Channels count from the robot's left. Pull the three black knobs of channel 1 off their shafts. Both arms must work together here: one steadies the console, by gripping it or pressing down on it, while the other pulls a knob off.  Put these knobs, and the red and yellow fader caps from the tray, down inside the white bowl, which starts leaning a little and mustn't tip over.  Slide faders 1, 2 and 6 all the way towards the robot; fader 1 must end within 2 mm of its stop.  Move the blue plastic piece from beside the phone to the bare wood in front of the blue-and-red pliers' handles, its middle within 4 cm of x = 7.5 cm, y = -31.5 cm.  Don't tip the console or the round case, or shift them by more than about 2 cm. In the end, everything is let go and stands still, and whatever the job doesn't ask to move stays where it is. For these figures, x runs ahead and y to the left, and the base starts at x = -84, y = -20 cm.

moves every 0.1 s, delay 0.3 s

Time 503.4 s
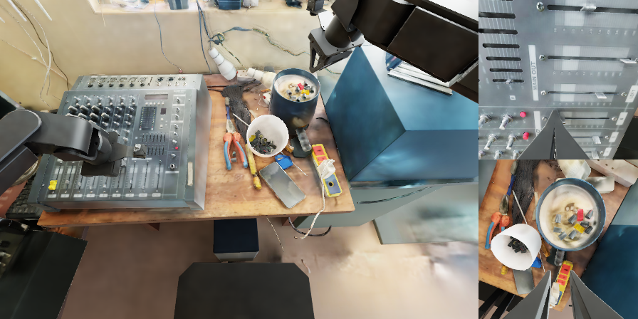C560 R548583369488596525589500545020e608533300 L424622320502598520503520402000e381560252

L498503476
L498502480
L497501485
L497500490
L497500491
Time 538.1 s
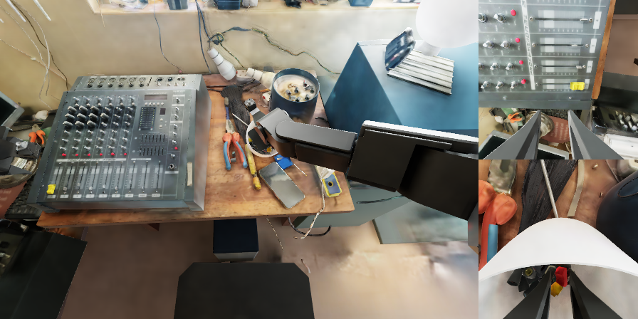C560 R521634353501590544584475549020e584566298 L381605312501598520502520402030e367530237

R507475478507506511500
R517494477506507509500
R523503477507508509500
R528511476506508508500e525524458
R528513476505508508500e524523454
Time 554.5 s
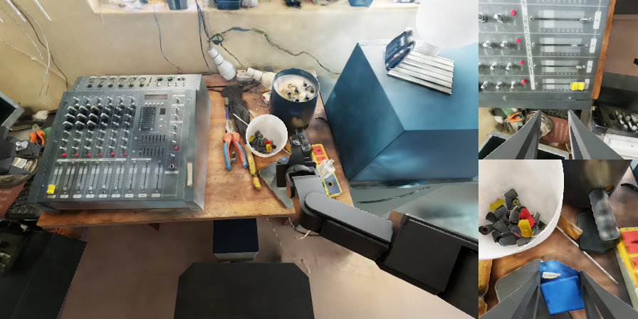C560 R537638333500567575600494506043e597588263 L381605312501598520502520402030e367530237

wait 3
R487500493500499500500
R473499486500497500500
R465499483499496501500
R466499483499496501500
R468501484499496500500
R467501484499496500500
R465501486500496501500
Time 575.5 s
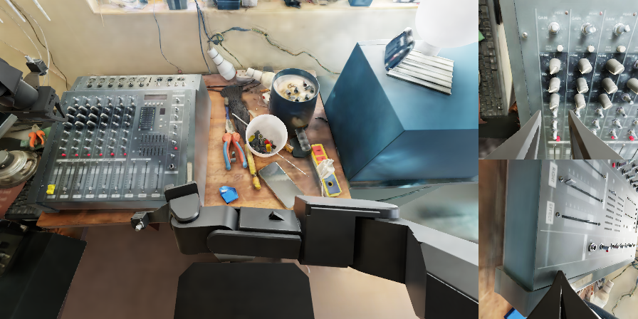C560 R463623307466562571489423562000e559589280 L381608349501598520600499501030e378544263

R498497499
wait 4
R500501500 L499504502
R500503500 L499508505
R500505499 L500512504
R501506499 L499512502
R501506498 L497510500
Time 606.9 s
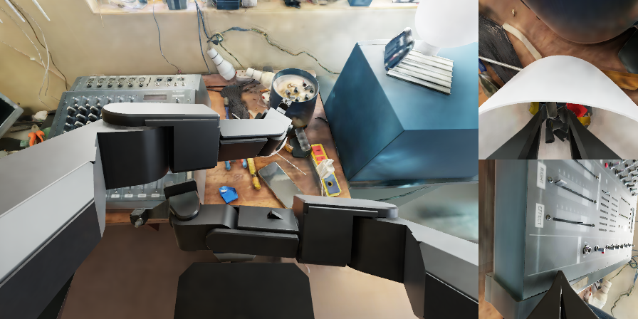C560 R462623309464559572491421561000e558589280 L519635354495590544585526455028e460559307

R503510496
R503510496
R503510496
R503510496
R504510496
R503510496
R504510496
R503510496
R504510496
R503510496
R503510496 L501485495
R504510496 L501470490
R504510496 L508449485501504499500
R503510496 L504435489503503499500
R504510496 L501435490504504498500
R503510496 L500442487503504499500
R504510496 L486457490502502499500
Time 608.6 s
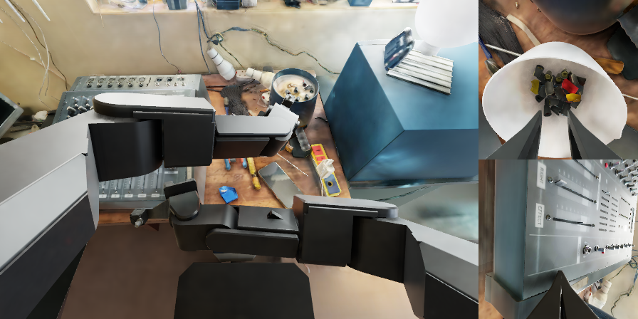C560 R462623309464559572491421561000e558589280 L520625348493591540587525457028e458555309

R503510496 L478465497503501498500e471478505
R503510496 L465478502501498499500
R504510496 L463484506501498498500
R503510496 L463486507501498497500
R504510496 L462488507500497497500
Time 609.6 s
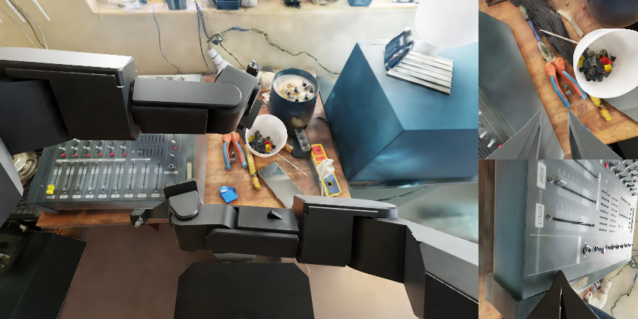C560 R462623309464559572491421561000e558589280 L496603345494592538590521463028e430540311

R503510496 L463493503498496497500
R503510496 L463493503498496497500
R503510496 L462496501498496497500
R504510496 L462497501498496497500
R504510496 L463498500497496497500
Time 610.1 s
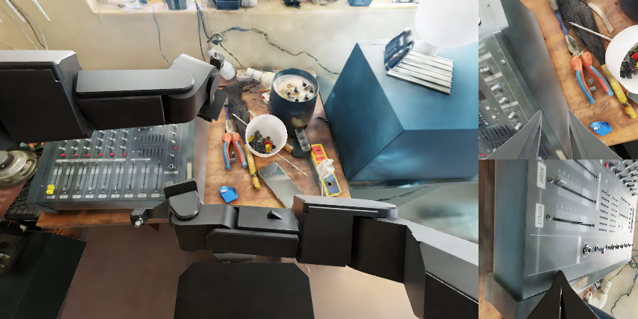C560 R462623309464559572491421561000e558589280 L475601349495593536593518469028e413537304

R503510496 L462497501497496498500
R504510496 L461497502498495498500
R503510496 L459497504498494498500
R503510496 L458498504497494498500
R504510496 L457498505498494498500
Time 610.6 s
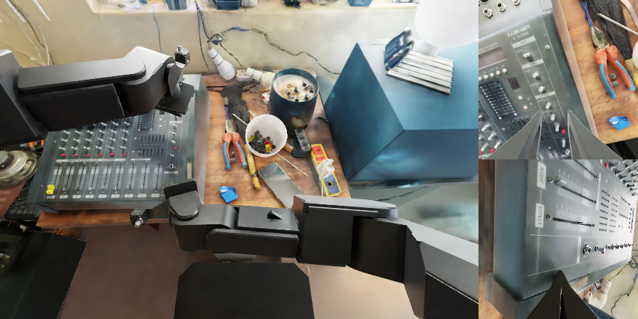C560 R462623309464559572491421561000e558589280 L460600350496594533595514472028e400535297

R503510496 L457498505498494498500e478499477
R503510496 L456498504498494498500e480500478
R503510496 L456498505499493498500
R503510496 L455497505498493499500
R503510496 L457497505498494498500
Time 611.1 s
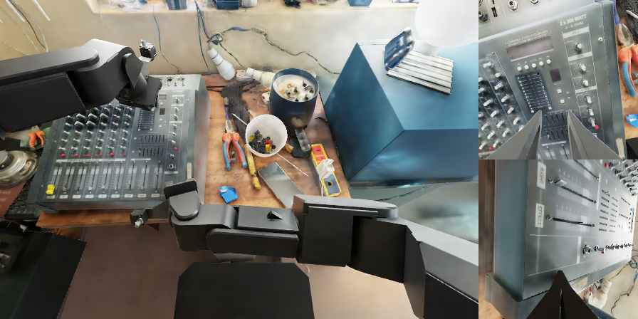C560 R462623309464559572491421561000e558589280 L442599352498595530597509477028e390532288

R503510496 L457497505498494498500
R504510496 L454495506499493498500
R503510496 L455496505499493498500
R503510496 L455495506499493498500
R503510496 L456495505498493498500
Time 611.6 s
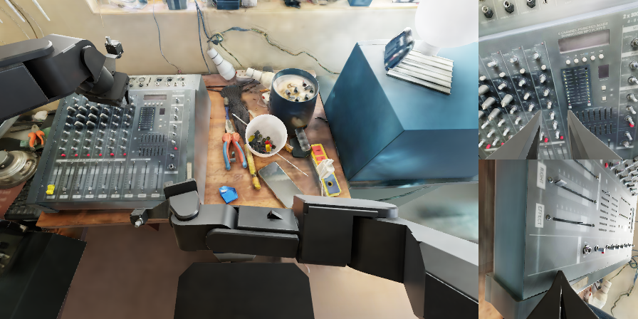C560 R462623309464559572491421561000e558589280 L424599354499596526598506484028e384530280

R503510496 L455493506499493498500
R503510496 L455492506499493498500e493499489
R504510496 L453491507500493498500e494500491
R503510496 L454495507500493498500
R503510496 L452499502498493500500
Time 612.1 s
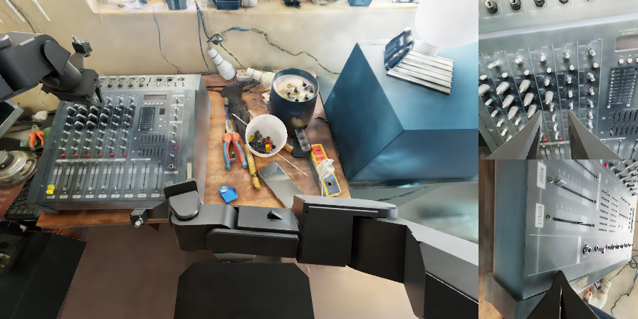C560 R462623309464559572491421561000e558589280 L406599356500597523599502490028e380528276

R503510496 L456496503498493499500
R503510496 L470493503500494498500
R504510496 L476495506501495499500
R504510496 L482497508501497498500
R504510496 L483498508501496498500
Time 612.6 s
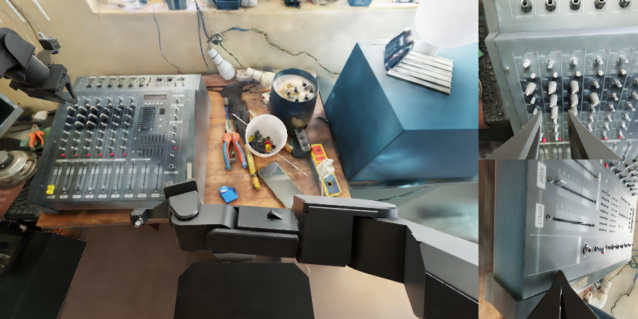C560 R462623309464559572491421561000e558589280 L386600358500598519600501499028e380528275

R503510496 L494500508502498498500
R503510496 L502501509
R504510496 L504503507
R504510496 L502504506
R503510496 L502506504
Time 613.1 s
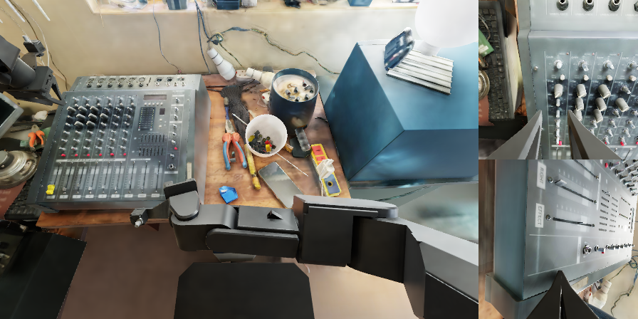C560 R462623309464559572491421561000e558589280 L379602359500598520600500501028e380529276

R504510496 L501507503
R504510496 L502508502
R503510496 L502505501
R504510496 L502502501
R504510496 L502501501
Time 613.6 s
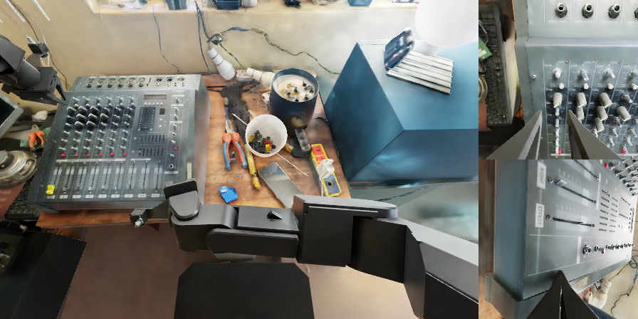C560 R462623309464559572491421561000e558589280 L379604361500598521600499501028e382530277

R503510496 L502500501
R503510496 L503500501
R503510496 L503500501
R504510496 L503500501
R504510496 L502500500
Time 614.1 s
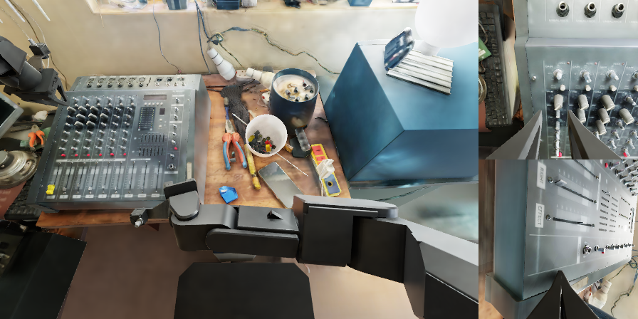C560 R462623309464559572491421561000e558589280 L379605361500598521600499502028e382530278

R504510496
R504510496
R503510496
R503510496
R503510496
R503510496
R503510496 L500505501
R503510495 L500509503
R503510495 L500510502
R503510496 L500510501
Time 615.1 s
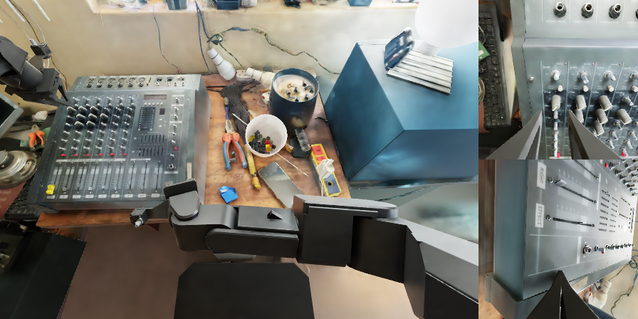C560 R462623309464559572491421561000e558589280 L380605361501598521600499501028e382530278

R503510496 L498509500
R503510496 L497510500
R503510496 L498511500
R503510496 L499511501
R503510496 L498508500
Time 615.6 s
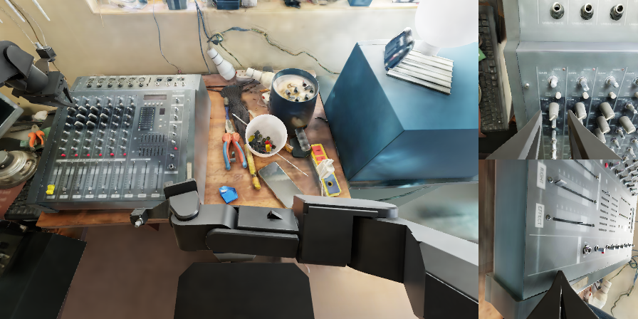C560 R462623309464559572491421561000e558589280 L380609362502598521600498501028e384532280

R504510496 L498504499
R503510496 L497502499
R503510496 L497502499
R503510496 L497502499
R504510496 L497502499
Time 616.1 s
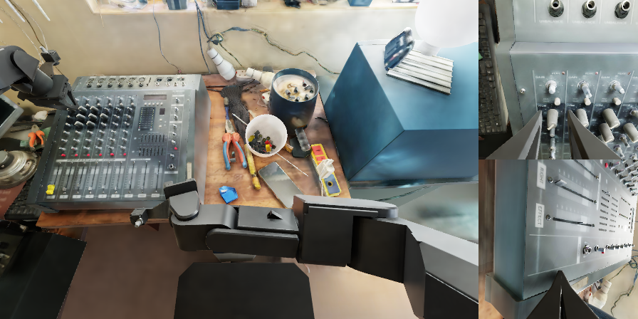C560 R462623309464559572491421561000e558589280 L381611363502598521600498501028e385533281

R503510496 L498502499
R504510496
R503510496
R503510496
R503510495
R503510496
R504510496
R503510496
R504510496 L500500500499500500471
R504510496 L500500500500500500471
R503510496 L500499501500500500486
R503510496 L501499500499500500489
R504510496 L501499501500500500489
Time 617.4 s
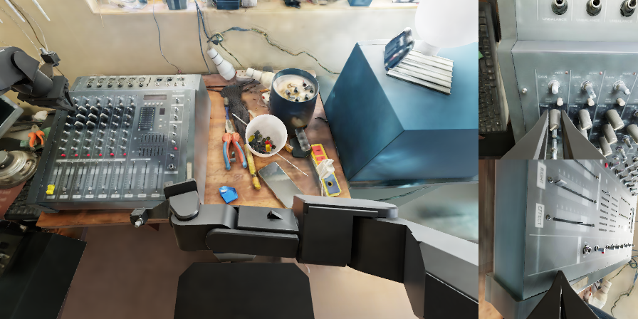C560 R462623309464559572491421561000e558589280 L380612363502598521600498502013e385533281

R503510496 L502499501500500500489
R503510496 L501495501
R504510496 L501490500
R504510496 L500486499
R503510496 L501484500
R504510496 L502468496
R503510496 L500454493
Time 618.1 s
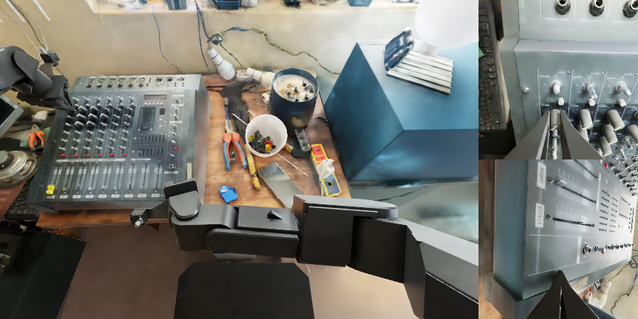C560 R462623309464559572491421561000e558589280 L380612363501598520600498504011e385533281

R503510496 L498462496504502500490
R504510496 L498479502504501499490
R504510496 L501492501
R503510496 L500493502
R503510496 L500493502
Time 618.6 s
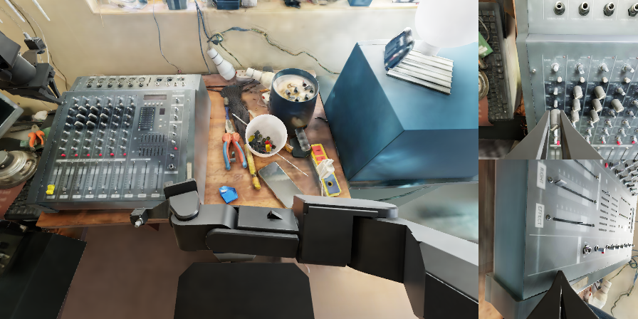C560 R462623309464559572491421561000e558589280 L380601359500598519600500502011e380528276

R504510496 L500493502
R504510496 L501494502
R503510496 L501495502
R503510496 L500496501
R503510496 L499497501
R504510496
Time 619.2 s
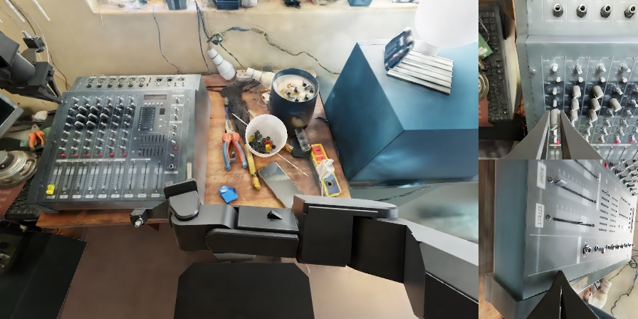C560 R462623309464559572491421561000e558589280 L380600360501598519600499501011e380528276

R503510496
R504510496 L498500499
R503510496
R503510496
R504510496
R504510496
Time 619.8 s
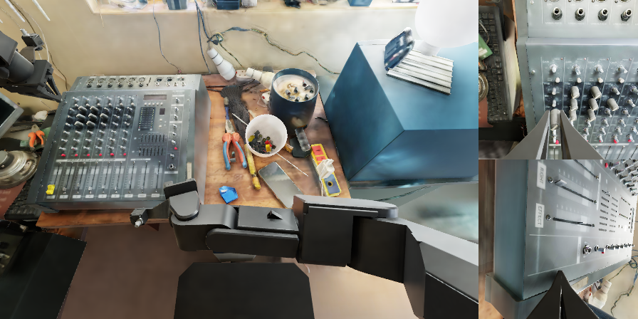C560 R462623309464559572491421561000e558589280 L380599360501598520600499501011e380527276

R503510496 L513500499501501501490
R504510496 L525501497501502501490
R503510496 L538503495501506502490
R503510496 L541506493501507502490
R503510496 L541510490500507503490
R504510496 L538510489500506504490
R504510496 L538510490500507504490
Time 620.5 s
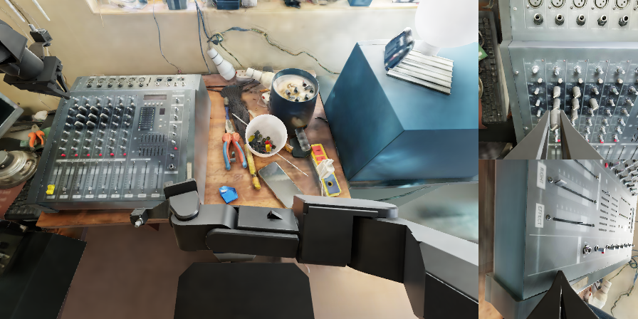C560 R462623309464559572491421561000e558589280 L390597360501597523600498500011e379527275

R503510496 L540511490500508504490
R503510496 L540512490500507504490e507516505
R503510496 L545512491500508504490e509518508
R503510496 L550511493501508502490
R504510496 L547507495502508503490
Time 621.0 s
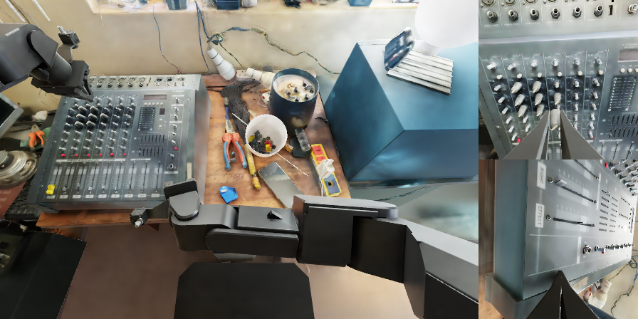C560 R462623309464559572491421561000e558589280 L406597357499597526600502495011e380529275

R503510496 L545508493501507503490
R503510496 L544511491500507503490
R503510496 L545511491500508503490
R504510496 L544511491501507503490
R503510496 L545510492501507503490
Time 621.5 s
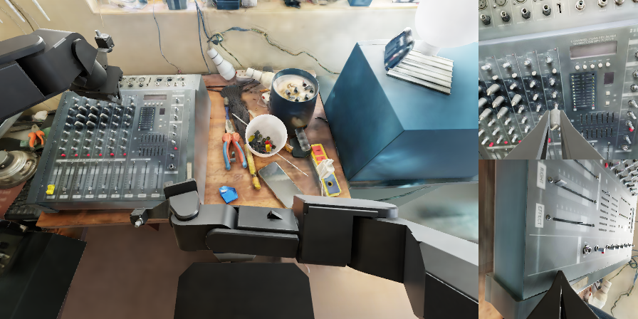C560 R462623309464559572491421561000e558589280 L425597355498596529599505488011e384534279

R504510496 L545510491501508503490
R504510496 L545509491501507504490
R503510496 L544507491501507503490
R504510496 L546506493502508503490
R504510496 L543504495503507503490
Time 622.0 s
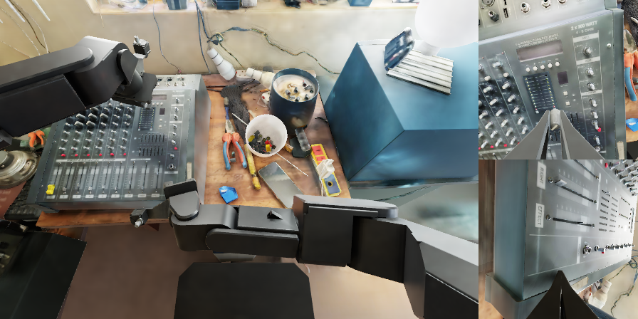C560 R462623309464559572491421561000e558589280 L443599353497595531598509481011e391538287

R503510496 L544503495503507503490
R503510496 L543501496503506503490
R503510496 L544501496503507502490
R503510496 L543500497504507503490
R503510496 L542501495503506503490e533498522
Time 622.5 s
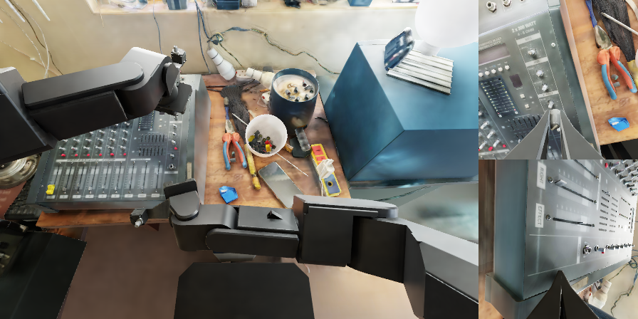C560 R462623309464559572491421561000e558589280 L462601350496595532596513475011e402542295

R503510496 L544501496504507503490e535495522
R504510496 L544500495503507503490
R503510496 L543503494502506502490
R504510496 L542503496503506502490
R504510496 L538502499504505503490
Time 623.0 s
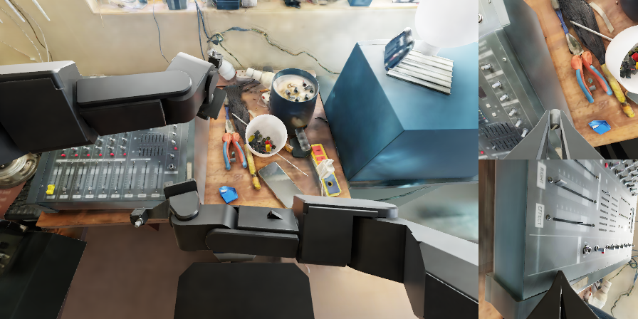C560 R462623309464559572491421561000e558589280 L481601348495593536593517468011e416542304

R503510496 L538502500504504504490e541492516
R503510496 L539502500505504504490e543490516
R503510496 L540502498503505504490
R504510496 L538508498502505503490
R504510496 L535513500502504503490
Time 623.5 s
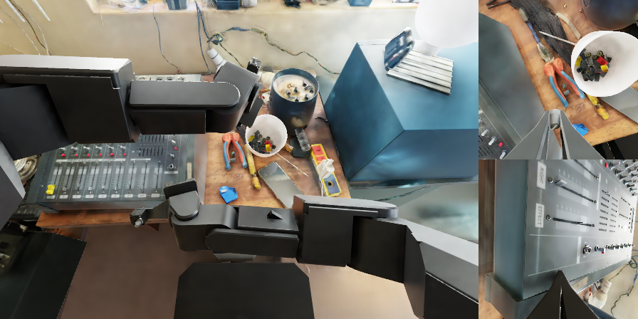C560 R462623309464559572491421561000e558589280 L500601345496592539590521461011e433542311

R504510496 L530522504502503503490
R503510496 L526530506502503503490e533514498
R504510496 L513541506e523521494
R503510496 L505545506498499503490
R503510496 L499546508499498502490
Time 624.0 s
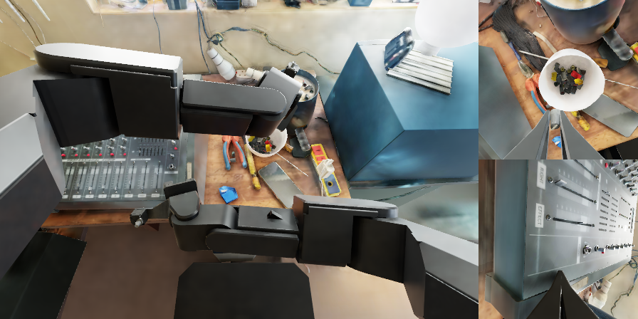C560 R462623309464559572491421561000e558589280 L518604346497590544586525455011e449542314

R503510496 L499543508
R503510496 L499537506
R503510496 L500528504
R503510496 L501524502
R504510496 L503522501
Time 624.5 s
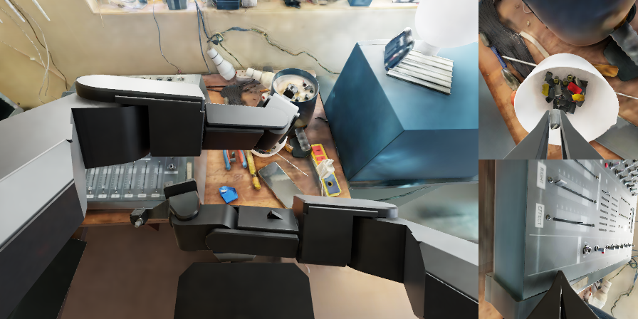C560 R462623309464559572491421561000e558589280 L519622351496589545585527454011e455551311

R503510496 L503521499
R503510496 L502518498
R504510496 L502515498
R504510496 L503514498
R503510496 L504514497
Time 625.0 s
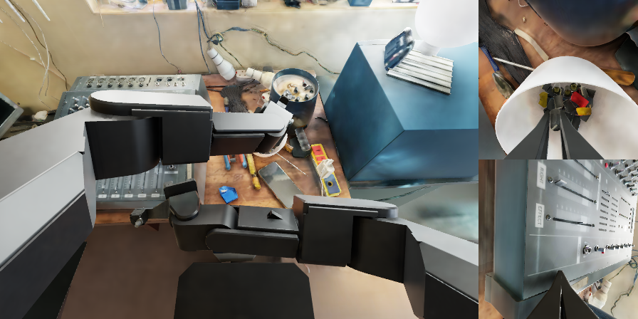C560 R462623309464559572491421561000e558589280 L518630354495589545585527455011e458555309

R503510496 L504515496
R503510496 L504515496
R503510496 L504512496
R504510496 L504509495498500500518e504510495
R504510496 L504507494498500500518e503509495
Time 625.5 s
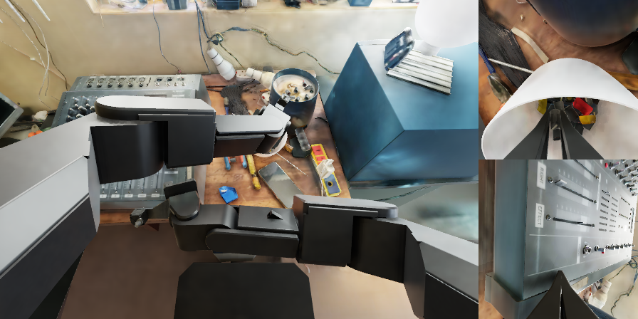C560 R462623309464559572491421561000e558589280 L518633356495589545585527455011e459557308

R503510496 L503507495500500501515
R503510496 L502505498
R504510496 L502505498
R504510496 L503504497
R503510496 L502503497
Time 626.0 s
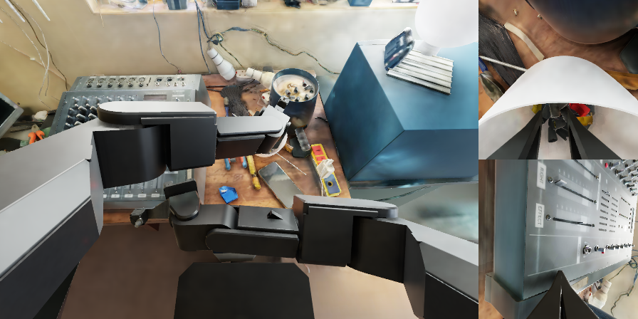C560 R462623309464559572491421561000e558589280 L519635355496590543586525455028e459559307

R504510496
R504510496
R503510496
R503510496
R504510496
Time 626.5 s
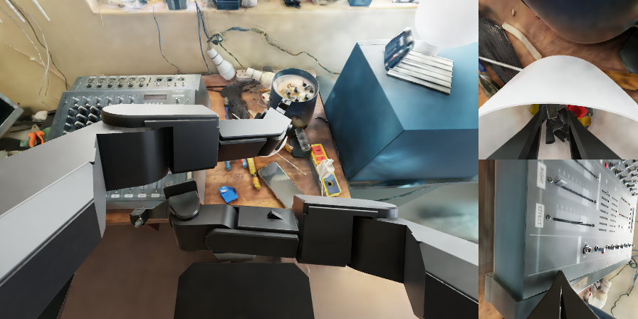C560 R462623309464559572491421561000e558589280 L519636354496590543585526455028e460559307

R503510496
R504510496
R504510496
R503510496
R503510496
R503510496
R503510496
R503510496
R504498495498500498506 L501485495
R504485494498500498506 L502470490
R505481491498499500512 L507458488501503498500
R505479491500499502512 L502454495503503498500
R508481490501500502506 L499457495503502499500
R509488494 L500470494
R515491485500500501528 L501469493501503500500
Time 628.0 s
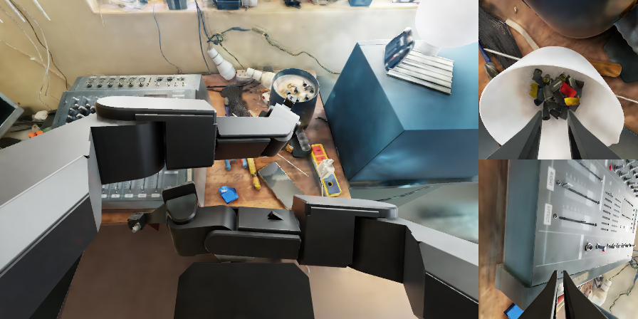C560 R463620305466562570488423562009e558589280 L521626349494591542586525456028e459556309

R521492474500500501528e520512481 L497465491
R523492464499498501515e523516473 L497457493503502499500e489474510
R520494468497499502513 L490459492503503499507
R515488483500501503512 L484465490501503500507
R511490493501501501506 L485477495
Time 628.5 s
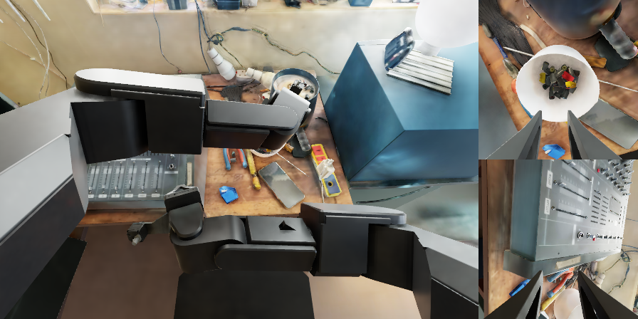C560 R468616297466562571487422561038e562591277 L521611344494591542586526456028e455548313

R506495496e507506488 L486481497502502500513
R505498498e507507486 L482485494501501500513e486476505
R506498499 L479484496501501500507e484472505
R505494503 L481485497
R505494504 L486489495
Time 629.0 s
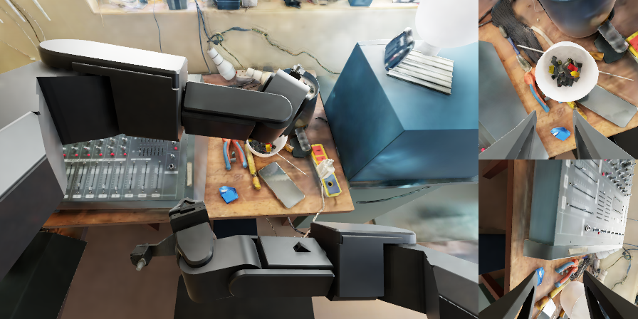C560 R472614289466562570487423562050e566595270 L516600340495590543586525455043e450540315

R505497503e505505489 L486494493
R504499503e504506487 L488493496
R501501498 L489493498e494481503
R500501498 L489493497e494481503
R500500499 L488490498
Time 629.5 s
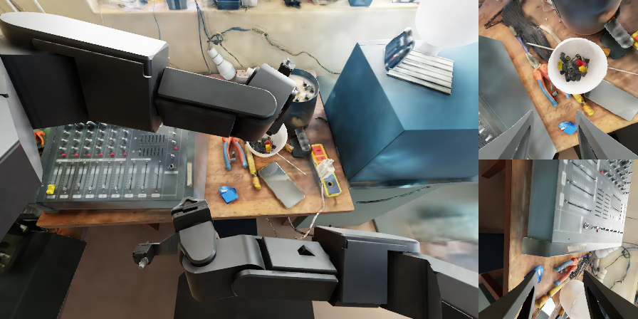C560 R473613290466562571488422562050e567597267 L511596339496590544585526455046e445533316

Re500506487 L489493498
Re500506487 L490496499
L493496500
R498498501 L495496500
R498498502 L495496500
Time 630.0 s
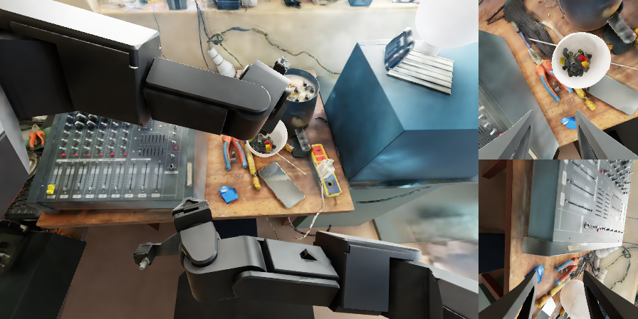C560 R473613290465562570488423562050e567598264 L508594338496590543585526455046e443529317

R498498501 L495496500
R499499502 L495496500
R499499501 L495497501
L497499500
hold
hold
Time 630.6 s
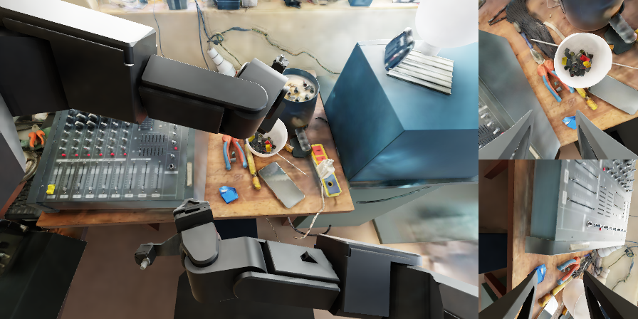C560 R473614290466562570489423563050e568599262 L507593338496590543585526455046e442528317

hold
hold
hold
hold
hold
hold
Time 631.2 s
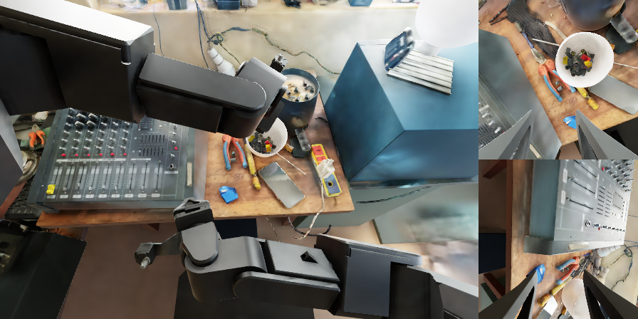C560 R473613290466562571489423562050e567599262 L506593338495590543585526455046e442528317

hold
hold
hold
hold
hold
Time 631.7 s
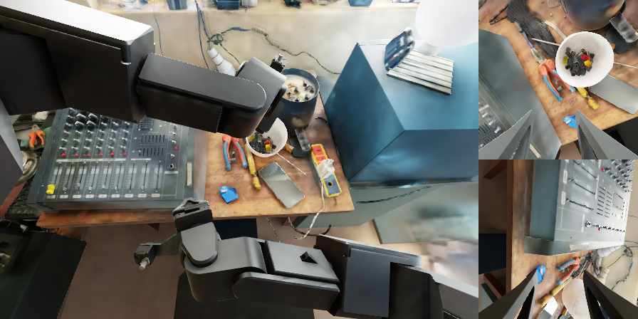C560 R473613290466562570489423563050e567599262 L506593338495590543585526455046e442528317

hold
hold
hold
hold
hold
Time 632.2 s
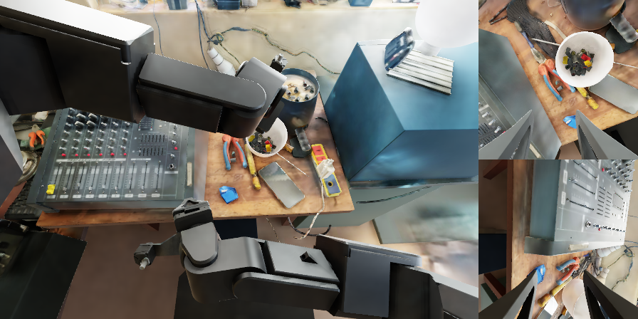C560 R473613290466562570489423563050e567599262 L506593338495590543585526455046e442528317

done
